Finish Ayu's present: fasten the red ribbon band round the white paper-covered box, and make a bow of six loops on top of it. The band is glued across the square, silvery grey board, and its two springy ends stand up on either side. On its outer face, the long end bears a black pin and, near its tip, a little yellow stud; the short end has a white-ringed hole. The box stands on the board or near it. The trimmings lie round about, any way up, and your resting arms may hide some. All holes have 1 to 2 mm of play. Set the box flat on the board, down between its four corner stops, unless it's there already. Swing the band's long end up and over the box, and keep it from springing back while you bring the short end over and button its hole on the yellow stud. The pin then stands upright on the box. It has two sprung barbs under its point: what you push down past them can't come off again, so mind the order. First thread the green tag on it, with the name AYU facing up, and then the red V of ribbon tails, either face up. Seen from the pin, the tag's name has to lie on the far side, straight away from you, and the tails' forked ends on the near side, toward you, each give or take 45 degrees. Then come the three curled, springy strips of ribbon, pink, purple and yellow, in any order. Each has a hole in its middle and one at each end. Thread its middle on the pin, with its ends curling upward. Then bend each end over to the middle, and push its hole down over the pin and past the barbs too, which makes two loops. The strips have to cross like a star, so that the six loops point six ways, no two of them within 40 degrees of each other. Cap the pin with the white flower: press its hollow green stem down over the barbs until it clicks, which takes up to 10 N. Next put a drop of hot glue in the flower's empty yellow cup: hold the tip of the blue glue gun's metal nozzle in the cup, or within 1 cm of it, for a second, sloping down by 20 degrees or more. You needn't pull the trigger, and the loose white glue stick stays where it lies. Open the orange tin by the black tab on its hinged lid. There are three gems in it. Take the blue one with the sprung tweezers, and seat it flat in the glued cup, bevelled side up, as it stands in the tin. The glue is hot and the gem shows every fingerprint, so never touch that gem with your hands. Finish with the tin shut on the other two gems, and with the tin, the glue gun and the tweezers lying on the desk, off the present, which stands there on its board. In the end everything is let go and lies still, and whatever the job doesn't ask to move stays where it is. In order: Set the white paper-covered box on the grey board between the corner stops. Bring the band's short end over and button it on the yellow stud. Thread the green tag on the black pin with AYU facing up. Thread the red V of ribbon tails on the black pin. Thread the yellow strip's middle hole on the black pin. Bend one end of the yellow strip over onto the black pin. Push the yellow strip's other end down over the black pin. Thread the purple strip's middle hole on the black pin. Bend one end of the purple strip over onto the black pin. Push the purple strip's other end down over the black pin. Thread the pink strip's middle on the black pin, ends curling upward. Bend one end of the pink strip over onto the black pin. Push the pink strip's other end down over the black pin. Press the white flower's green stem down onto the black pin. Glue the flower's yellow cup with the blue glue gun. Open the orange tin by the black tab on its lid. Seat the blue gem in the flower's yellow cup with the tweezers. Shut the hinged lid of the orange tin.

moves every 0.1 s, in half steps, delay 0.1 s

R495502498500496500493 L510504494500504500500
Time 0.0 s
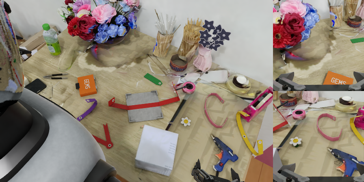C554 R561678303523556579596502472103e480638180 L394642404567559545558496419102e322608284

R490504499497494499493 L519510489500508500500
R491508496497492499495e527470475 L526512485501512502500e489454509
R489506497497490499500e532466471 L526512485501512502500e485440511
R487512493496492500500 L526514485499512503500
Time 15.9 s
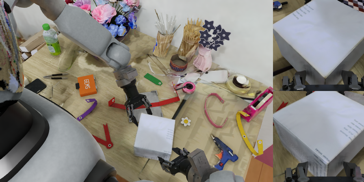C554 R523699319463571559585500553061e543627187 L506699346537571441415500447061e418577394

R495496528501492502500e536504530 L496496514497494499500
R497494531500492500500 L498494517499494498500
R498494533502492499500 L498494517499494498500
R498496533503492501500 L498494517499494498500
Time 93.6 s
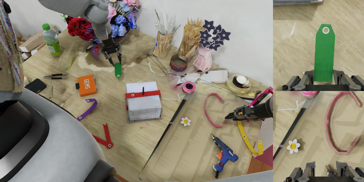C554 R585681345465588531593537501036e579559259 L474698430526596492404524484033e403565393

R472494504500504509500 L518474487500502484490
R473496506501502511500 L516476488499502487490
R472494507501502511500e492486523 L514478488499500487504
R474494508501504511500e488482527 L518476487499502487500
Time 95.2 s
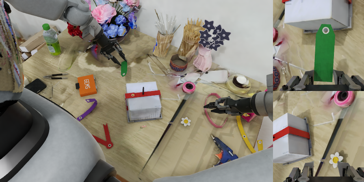C554 R564675352445574539579561494041e575554269 L483685420558580488419557487033e379567390

R472494507501502511500 L515480489499502487490
R468492509502502512500 L514482485498502485490e472518495
R468494509501504511500e494496517 L513484486498502485504e470522496
R472494507500504509500e491492521 L512484489498502488500
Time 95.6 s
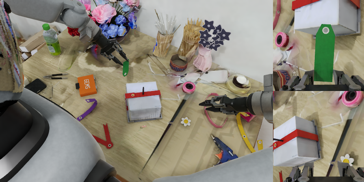C554 R559674354442570541574566493041e575555270 L485682418565575486424563487033e375569389

R472496504500502509500 L515482489499502487490
R473494506501502511500 L514482488499502487490
R470494508501502511500 L512484484498502485504
R468492509501504511500 L515482487498502485500
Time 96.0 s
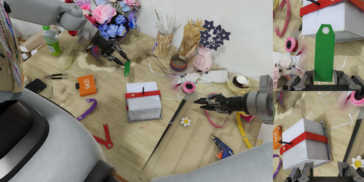C554 R554672356438566543570571492041e574555272 L487680415571569485430570488033e372572388

R470492508501504513500e496498514 L513484486499500487490
R472494504500504512500e494498517 L512482489499500487490
R475498505499502507505 L512484489498502488504
R473496506500502509505 L512484489499502487500
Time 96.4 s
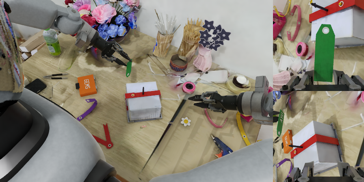C554 R548670358434560545563577490042e574555274 L490677412577561483437577487033e368574387

R470494508501504511500 L513482490499502487490
R468492509502504512500 L512484489499500487490
R468492509501502511500 L514482488498502485504
R472492507501502511500e496500514 L512484489498502488500
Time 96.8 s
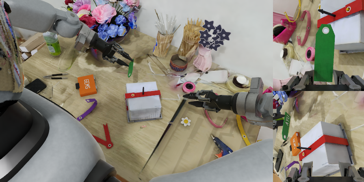C554 R543669360431555548557581490045e574556275 L492674409583553482445582488033e367577387

R472492507501504511500e494500515 L511486491499500487490
R472498504499504510500 L512484493501500486490
R471496505500502512500 L511488487499502487504
R467494507501502511500 L514482488499502487500
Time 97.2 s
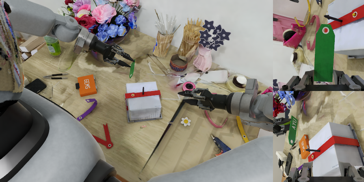C554 R538667362429549550551585489045e574557276 L494672407587545481452587488033e366579387

R468492509501504511500 L512484489499500487490
R472494507501504511500 L510486490498500488490
R473494506501502511500 L512488489498502488504
R470492508501502511500 L511486491499502487500
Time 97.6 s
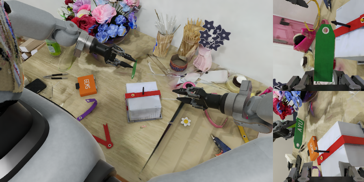C554 R532666363426543552544589489045e574559277 L496670404591537479460591487033e366582387

R469490511501504511500 L511488491499502487490
R468492509501504511500 L511488491499500487490
R470494508501504511500 L512488493499500487504
R473494506501502511500 L512488493499502487500
